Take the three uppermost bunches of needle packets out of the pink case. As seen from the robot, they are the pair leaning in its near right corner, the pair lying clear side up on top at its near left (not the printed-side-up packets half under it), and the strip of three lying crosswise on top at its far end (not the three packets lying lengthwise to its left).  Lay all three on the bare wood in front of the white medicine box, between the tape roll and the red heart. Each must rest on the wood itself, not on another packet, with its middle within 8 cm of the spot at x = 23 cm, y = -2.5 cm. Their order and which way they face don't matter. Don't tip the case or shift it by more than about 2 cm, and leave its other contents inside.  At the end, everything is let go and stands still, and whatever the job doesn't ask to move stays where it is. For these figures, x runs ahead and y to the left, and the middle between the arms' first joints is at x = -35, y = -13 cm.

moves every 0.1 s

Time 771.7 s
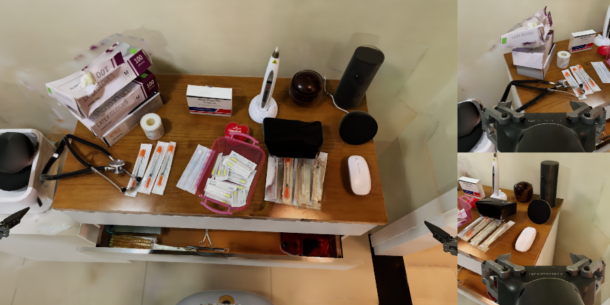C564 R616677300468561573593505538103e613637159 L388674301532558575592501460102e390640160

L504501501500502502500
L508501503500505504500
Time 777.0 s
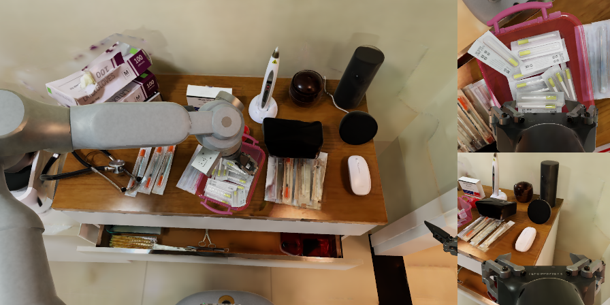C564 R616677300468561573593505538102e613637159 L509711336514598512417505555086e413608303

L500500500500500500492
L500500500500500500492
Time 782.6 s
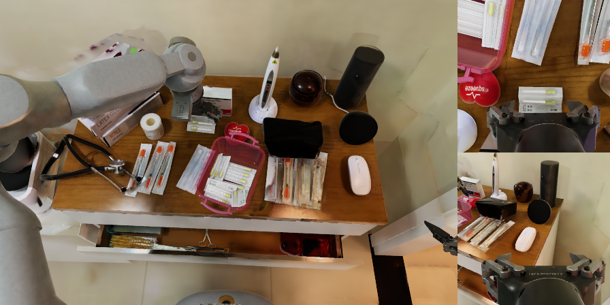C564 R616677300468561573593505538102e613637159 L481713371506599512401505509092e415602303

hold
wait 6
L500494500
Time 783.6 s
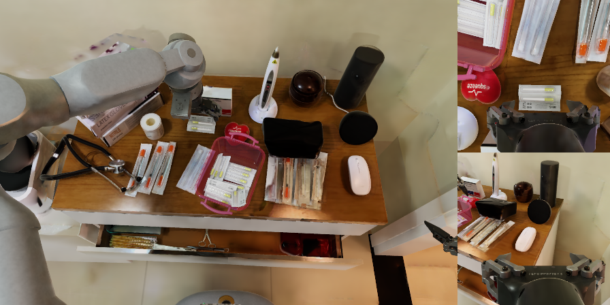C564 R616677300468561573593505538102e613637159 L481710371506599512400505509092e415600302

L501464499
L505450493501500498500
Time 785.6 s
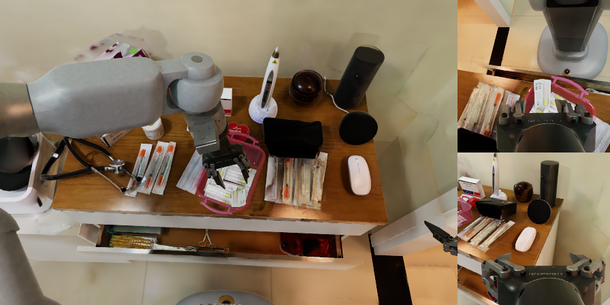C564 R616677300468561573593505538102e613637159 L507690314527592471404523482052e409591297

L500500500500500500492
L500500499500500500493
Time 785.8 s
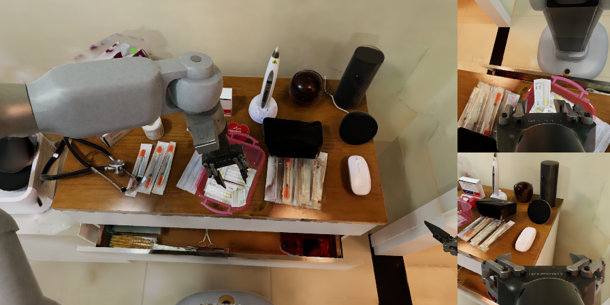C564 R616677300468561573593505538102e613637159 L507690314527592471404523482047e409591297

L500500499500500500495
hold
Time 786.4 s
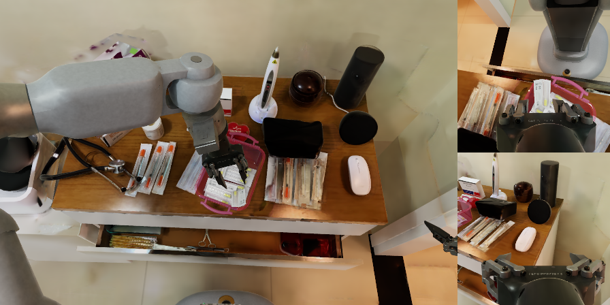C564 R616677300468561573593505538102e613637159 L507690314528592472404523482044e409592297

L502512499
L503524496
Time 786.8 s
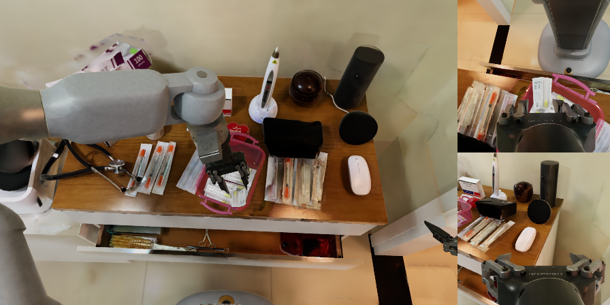C564 R616677300468561573593505538102e613637159 L509699313528592472404523482044e411596299

L502520495
L502513497
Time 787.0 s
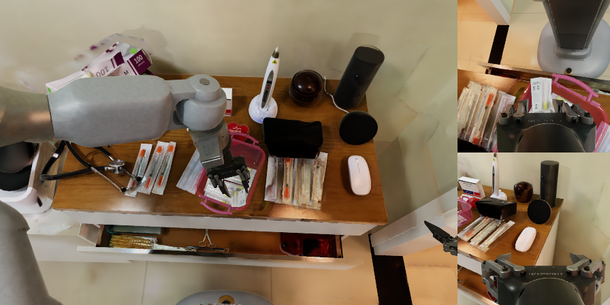C564 R616677300468561573593505538102e613637159 L509703312528592472404523482044e411597300

L501512497
L500507498
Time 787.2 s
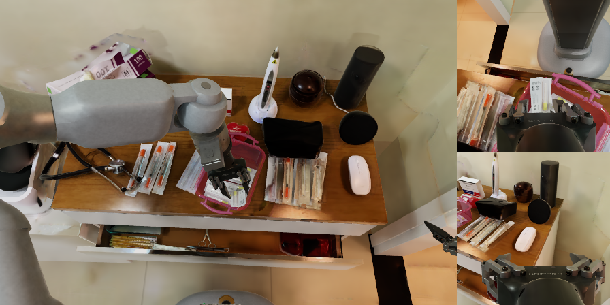C564 R616677300468561573593505538102e613637159 L510705312528592472404523482044e412598300

L500503499
hold
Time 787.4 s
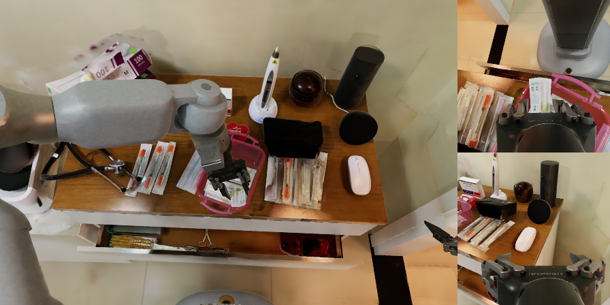C564 R616677300468561573593505538102e613637159 L510705312528592471404523482044e412598300

hold
L500501500500500500495
L500501500500500500495
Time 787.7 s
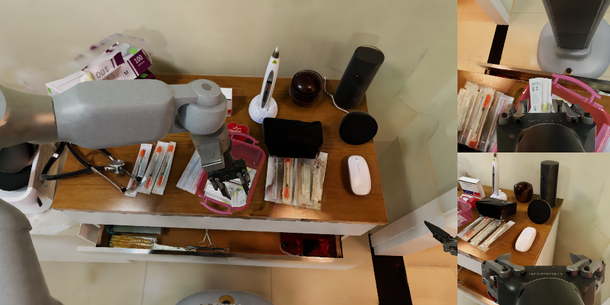C564 R616677300468561573593505538102e613637159 L510705312528592471404523482041e412598300

L500501500500500500492
L499500500500500500492
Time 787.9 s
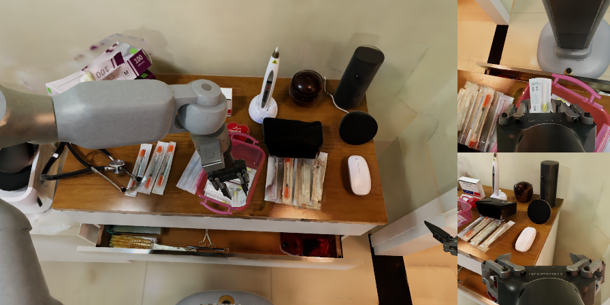C564 R616677300468561573593505538102e613637159 L510705312528592471404523482037e412598300

L500500500500500500492
L500500500500500500492
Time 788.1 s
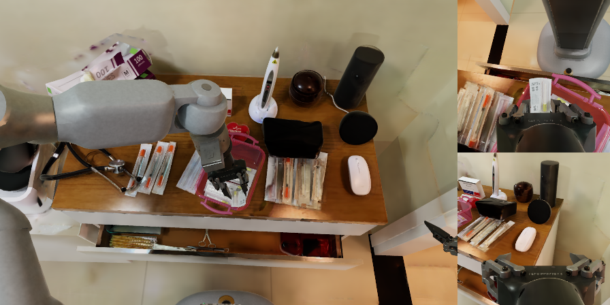C564 R616677300468561573593505538102e613637159 L510705312528592471404523482035e412598300

L500500500500500500495
L500500500500500500495
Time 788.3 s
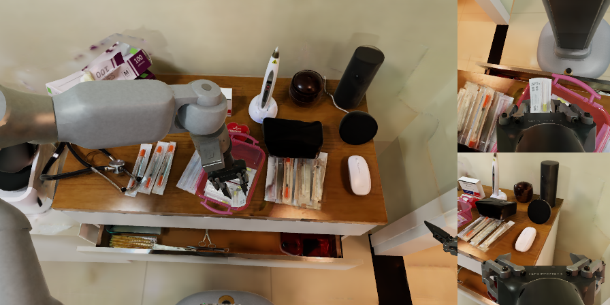C564 R616677300468561573593505538102e613637159 L510705312528592471404523482035e412598300

L500500500500500500506
hold
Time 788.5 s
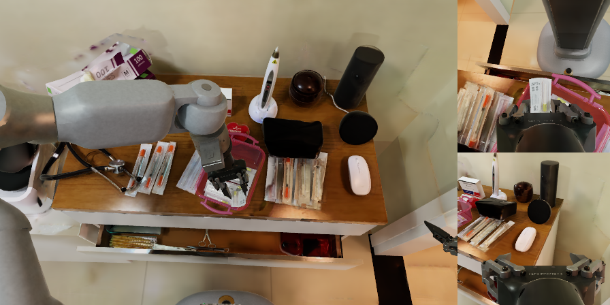C564 R616677300468561573593505538102e613637159 L510705312528592471404523482035e412598300

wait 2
L499496501
L499493502
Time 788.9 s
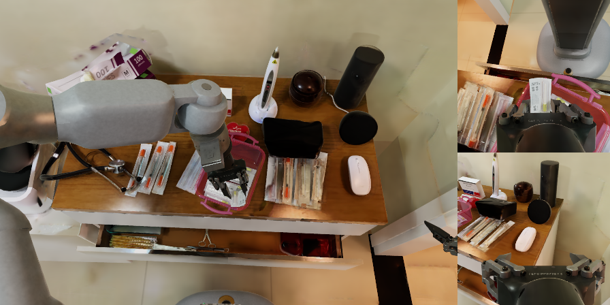C564 R616677300468561573593505538102e613637159 L509705312527592471404523482035e412598300

L499484505
L498477507
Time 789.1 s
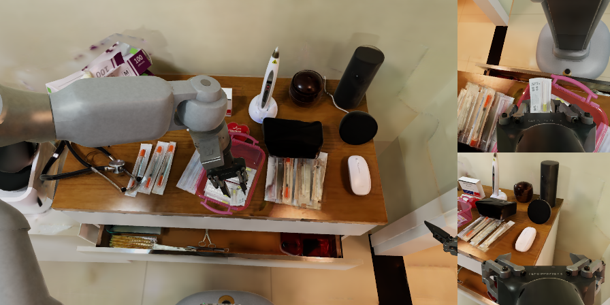C564 R616677300468561573593505538102e613637159 L509701312527592471404523482035e411597300

L498470510
L498469511
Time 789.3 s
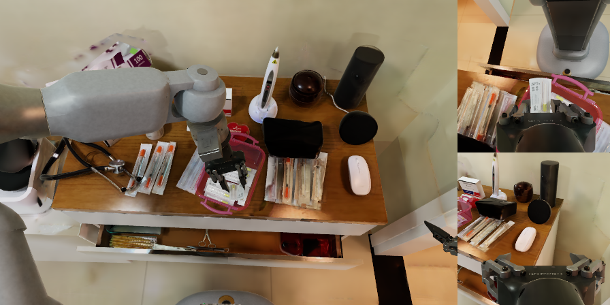C564 R616677300468561573593505538102e613637159 L508696314527592471404523482035e411594298

L499476509
L499484507
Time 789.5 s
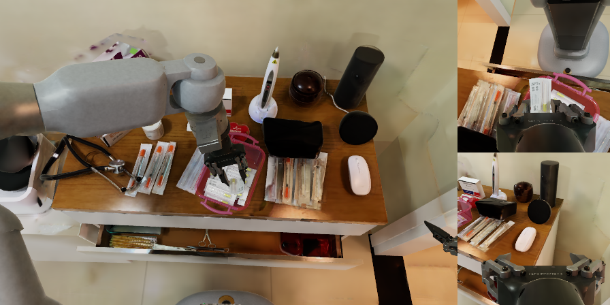C564 R616677300468561573593505538102e613637159 L508692315527592471404523482035e411593298

L499492503
L500496502
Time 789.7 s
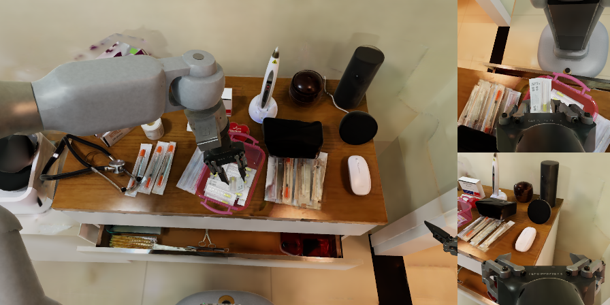C564 R616677300468561573593505538102e613637159 L508691316527592471404523482035e410592297

hold
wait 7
L497500505501501501500
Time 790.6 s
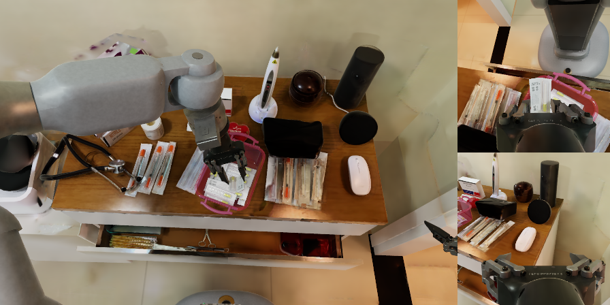C564 R616677300468561573593505538102e613637159 L508690316527592471404523482035e410592297

L493500510503501502500
L485501521507501504500
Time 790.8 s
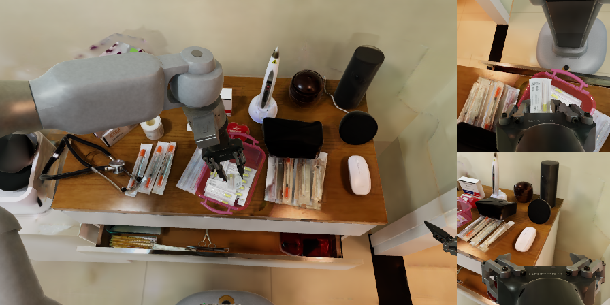C564 R616677300468561573593505538102e613637159 L506690319526593474404522484035e410591297

L478501528509502506500
L470501539511502509500
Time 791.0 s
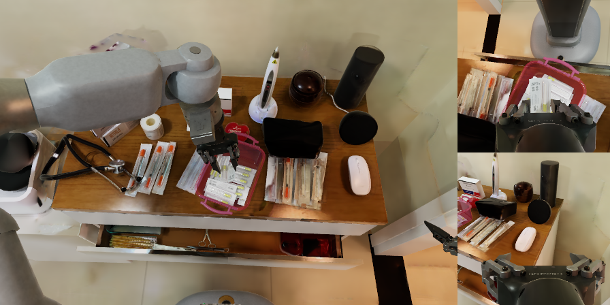C564 R616677300468561573593505538102e613637159 L501690325520596480402518487035e410590296

L465501547514503510500
L463501550515503510500
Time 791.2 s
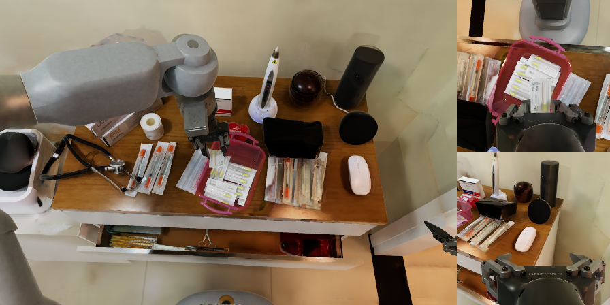C564 R616677300468561573593505538102e613637159 L494691335513599490401512491035e410588296

L463501549515503510500
L462501551515503510500
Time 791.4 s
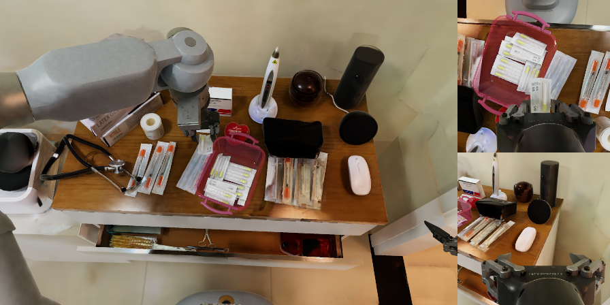C564 R616677300468561573593505538102e613637159 L486691345506600501400506495035e410587295

L462501550515503510500
L461501550515503511500
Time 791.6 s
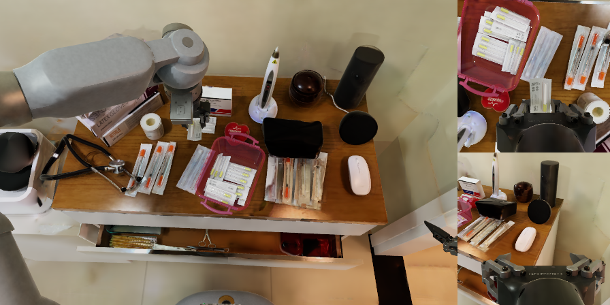C564 R616677300468561573593505538102e613637159 L478691356498599513400498498035e410587295

L462501549515503511500
L463505548515503510500
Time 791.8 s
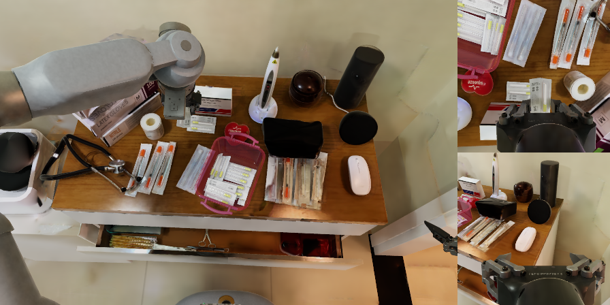C564 R616677300468561573593505538102e613637159 L471691367491597524400491500035e410587295

L463510547514503510500
L475533528508502506500
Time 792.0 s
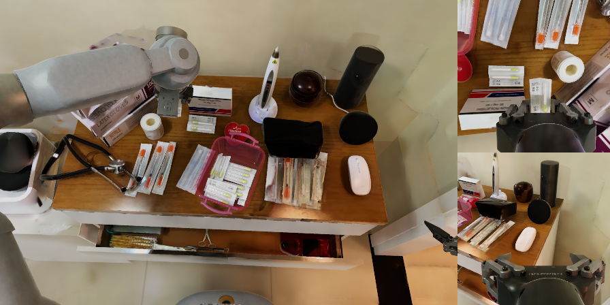C564 R616677300468561573593505538102e613637159 L464694376486593534401485501035e409589296

L488552512504500502500
L496553500
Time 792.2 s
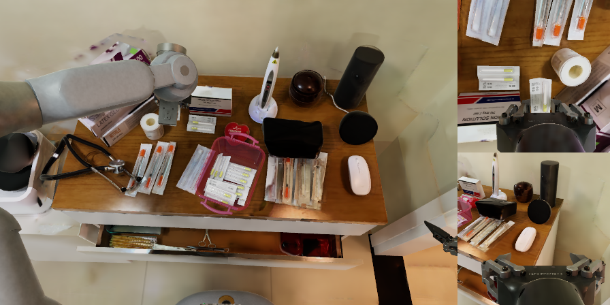C564 R616677300468561573593505538102e613637159 L462704377485592535401484500035e410594298

L499541499
L501524502
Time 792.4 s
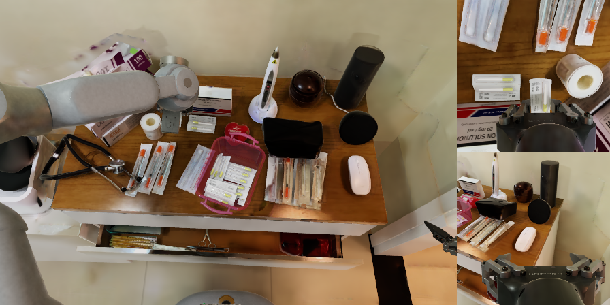C564 R616677300468561573593505538102e613637159 L462711377485592535401484501035e411598300

L499517501
L499508501
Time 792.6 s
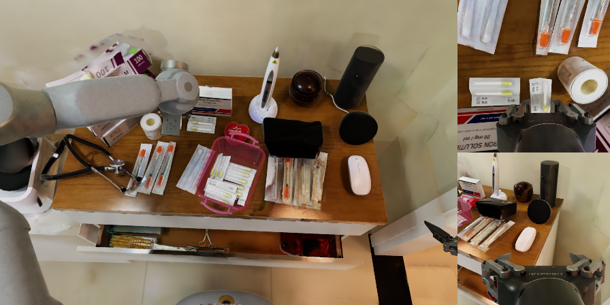C564 R616677300468561573593505538102e613637159 L462714377485592535401484500035e411599300

L500503500
hold
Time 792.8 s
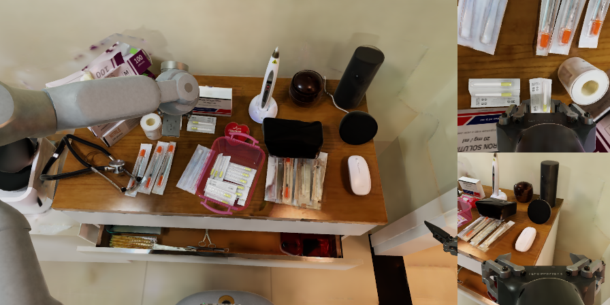C564 R616677300468561573593505538102e613637159 L462714377485592535401484500035e411599300

hold
L500501501500501501514
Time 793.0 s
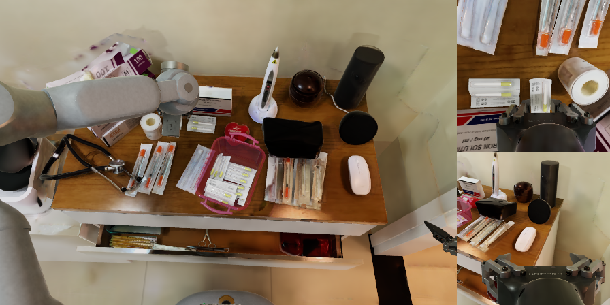C564 R616677300468561573593505538102e613637159 L462714377485592535401484500036e411599300

L500501501500501501510
L501501500500500500507
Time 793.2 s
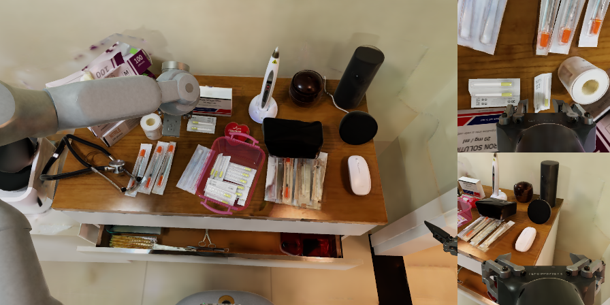C564 R616677300468561573593505538102e613637159 L462714378485592535401483501044e411599300

L500501500
hold
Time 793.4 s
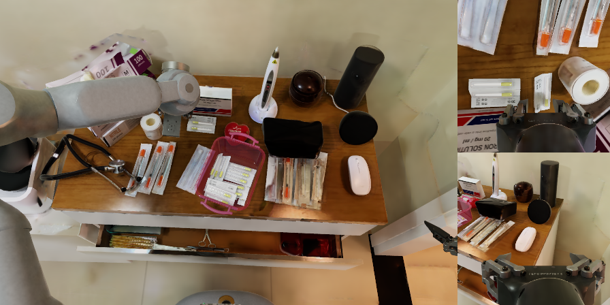C564 R616677300468561573593505538102e613637159 L462714378485592535401484501045e411599300

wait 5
L500494500
L500488500
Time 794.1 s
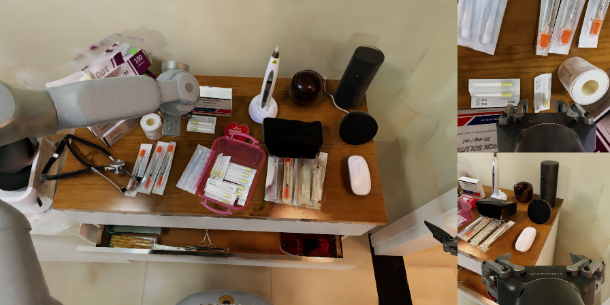C564 R616677300468561573593505538102e613637159 L462714377485592535401483501045e411599300

L501473500
L502463498
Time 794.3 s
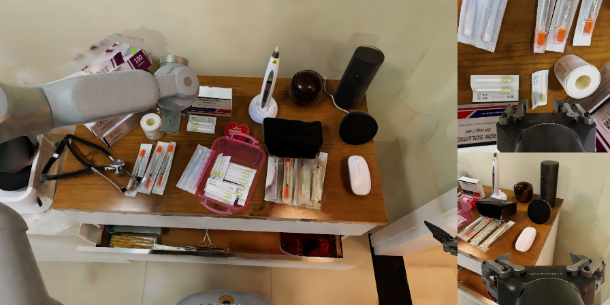C564 R616677300468561573593505538102e613637159 L462710377484593535401483500045e411597299

L511456486499503499505
L518456472497505499505
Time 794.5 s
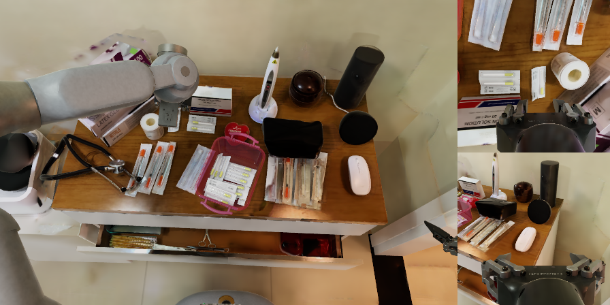C564 R616677300468561573593505538102e613637159 L464699374486593534401484502047e409591296

L528473457495508498513
L533490448494509497510
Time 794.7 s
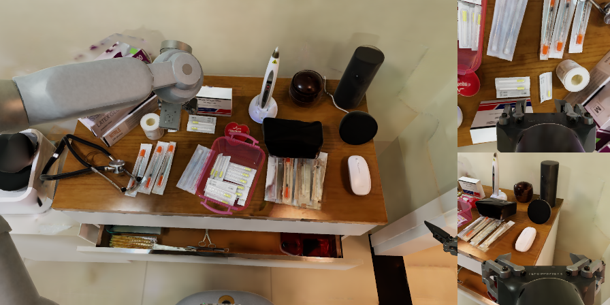C564 R616677300468561573593505538102e613637159 L469694365489594531401486508054e408587294

L534503440493510498516
L535502442494510498511
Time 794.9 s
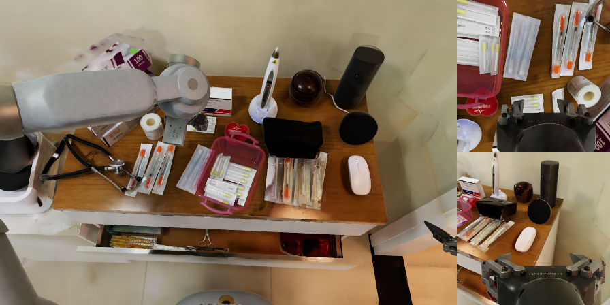C564 R616677300468561573593505538102e613637159 L476695354492596527402488515062e408586293

L535502442494510498516
L535502442494510498511
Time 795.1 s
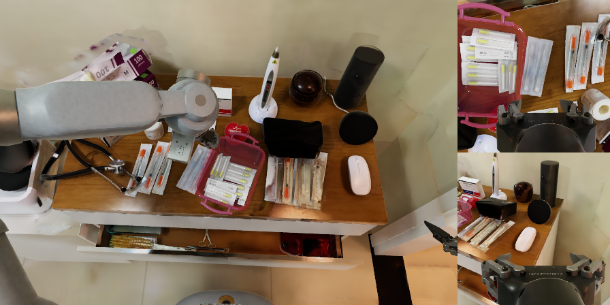C564 R616677300468561573593505538102e613637159 L483695342496597523403491522071e409585293

L534502444494510498515
L532502445494509498510e507501504
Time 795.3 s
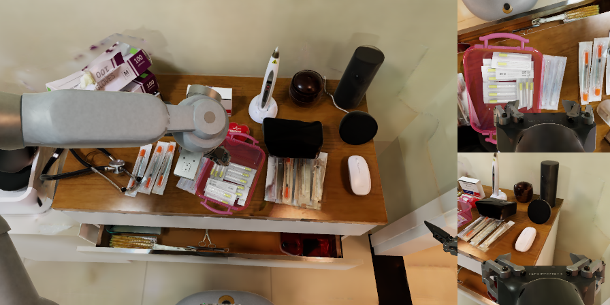C564 R616677300468561573593505538102e613637159 L489696331499598519404493528080e410584294

L527501454495508498511e506502505
L522502461496507498507
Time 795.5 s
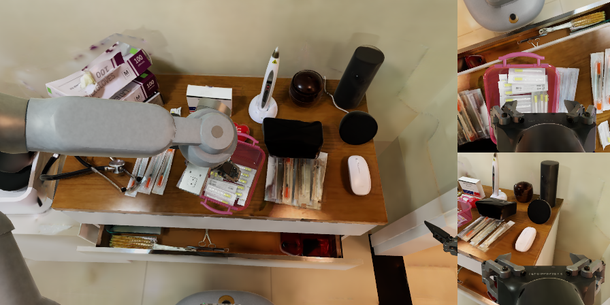C564 R616677300468561573593505538102e613637159 L494696323501599516406495533086e412585295

L515502474497504499506
L510501482498503499500
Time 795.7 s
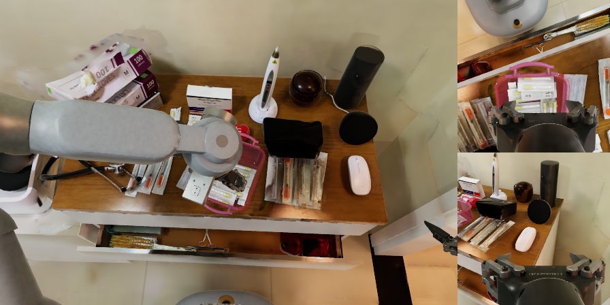C564 R616677300468561573593505538102e613637159 L497696318502599514407497535089e413584295

L505500492
L502500496
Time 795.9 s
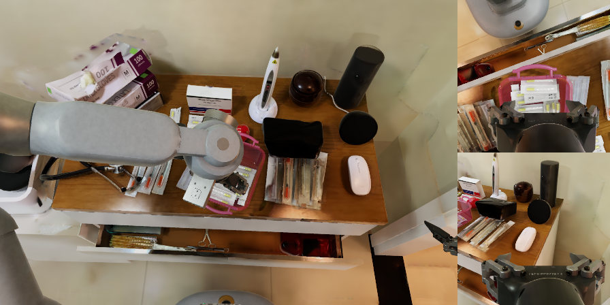C564 R616677300468561573593505538102e613637159 L498696317502599514407497536090e413585295

hold
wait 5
L500506500
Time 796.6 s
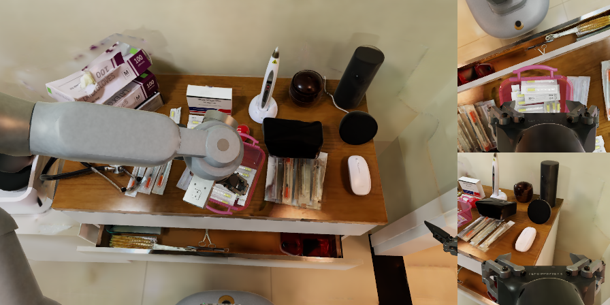C564 R616677300468561573593505538102e613637159 L498697317503599514407498536090e413585296

L500512501
L499524501
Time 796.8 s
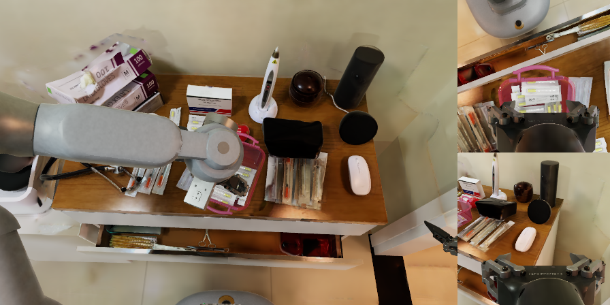C564 R616677300468561573593505538102e613637159 L498700317503599514407498537090e414587297

L500532502
L499528501
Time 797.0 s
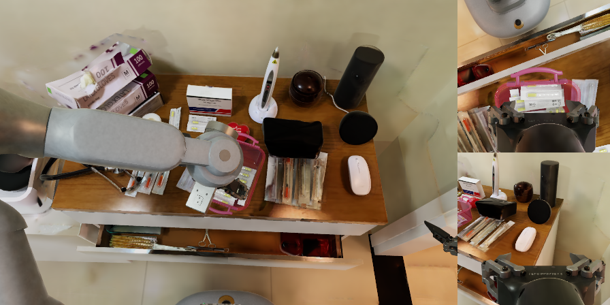C564 R616677300468561573593505538102e613637159 L498706317503599513407498537090e415590299

L499520502
L499513504
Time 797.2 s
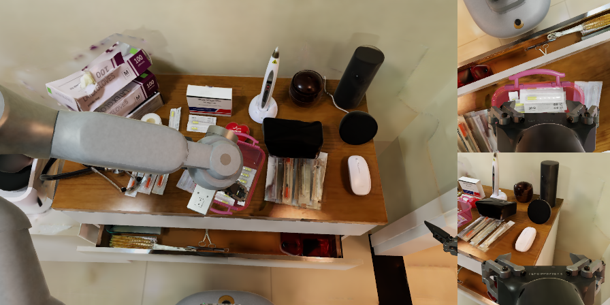C564 R616677300468561573593505538102e613637159 L498710317503599513407498537090e416592300

L499511502
L499506503
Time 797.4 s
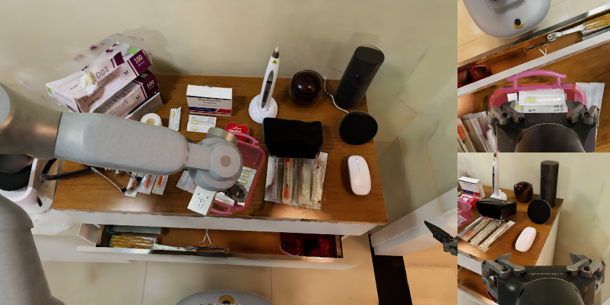C564 R616677300468561573593505538102e613637159 L498711317503599513407498537090e416593300

L499502502
L499500502500500501495
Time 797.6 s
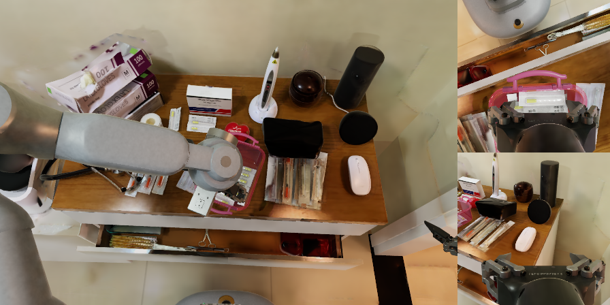C564 R616677300468561573593505538102e613637159 L498712317503599513407498537089e416593300

L499500502500500501495
L500500502500500500492
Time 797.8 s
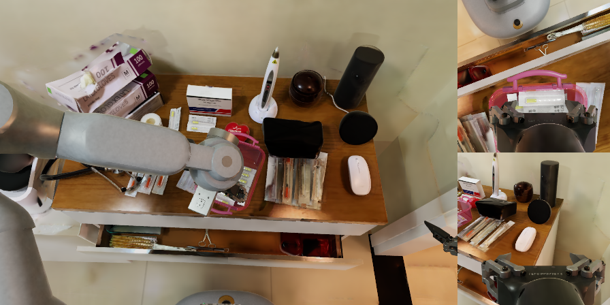C564 R616677300468561573593505538102e613637159 L498712317502599513407497537086e417593301

L499500502500499500492
L499500501500499500492
